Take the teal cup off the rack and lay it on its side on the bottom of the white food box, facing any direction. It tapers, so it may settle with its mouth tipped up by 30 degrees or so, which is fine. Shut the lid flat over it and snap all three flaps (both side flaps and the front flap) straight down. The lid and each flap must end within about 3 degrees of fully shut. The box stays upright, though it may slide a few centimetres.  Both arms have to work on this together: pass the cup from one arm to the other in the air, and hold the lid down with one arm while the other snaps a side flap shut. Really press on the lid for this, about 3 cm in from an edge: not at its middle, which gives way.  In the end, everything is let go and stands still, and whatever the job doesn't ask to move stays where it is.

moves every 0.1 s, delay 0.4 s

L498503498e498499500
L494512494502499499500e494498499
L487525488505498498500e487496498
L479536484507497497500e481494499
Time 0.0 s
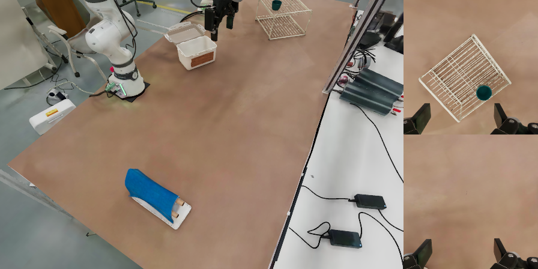C554 R516598423503600498440500420087e412549485 L654599652496600497455496411087e554552709

L473543483506497496500e477493502
L469548487505498495500e475492506
L464552491505498495500e475492510
L460554492505499495500e478494512
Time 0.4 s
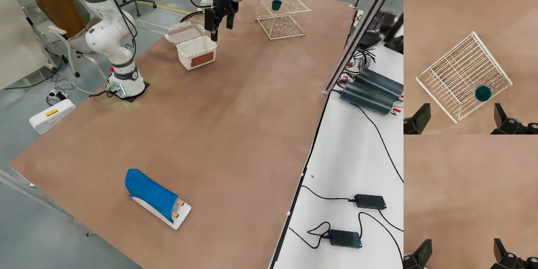C554 R516598423503600498440500420087e412549485 L650607649497600502457501410087e551551709

L459552494503500496500e483495514
L460548497501500497500e487496517
L464541500500500498500e492497518
L472531501500501499500e496498514
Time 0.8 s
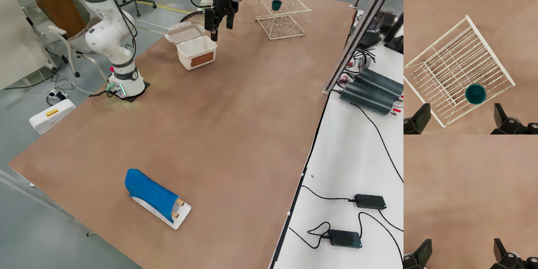C554 R516598423503600498440500420087e412549485 L636628642502599511459511409087e542549711

L484518501e498499508
L496505501e499500504
hold
L500498501
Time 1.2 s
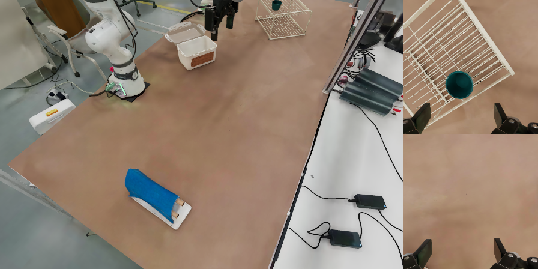C554 R516598423503600498440500420087e412549485 L619647641505599513459514410087e537547716

hold
hold
hold
hold
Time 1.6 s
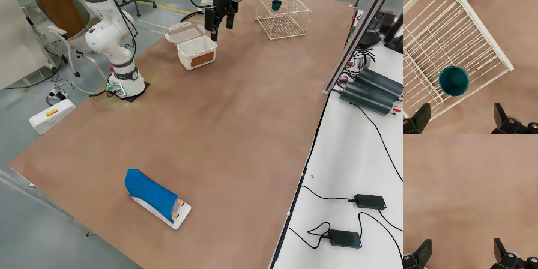C554 R516598423503600498440500420087e412549485 L617650641506599513459514410087e537547718

hold
L504509499500500499460
L507519499500500499460
L509529498500500500460
L509529498500500500465
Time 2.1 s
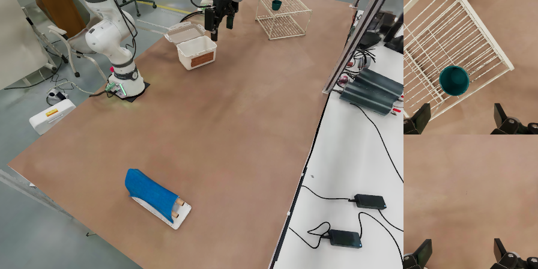C554 R516598423503600498440500420087e412549485 L617650641506599513459514410087e537547717

L507523497500500500475
L504512498500500500484
L502510499500500500493
L502511500
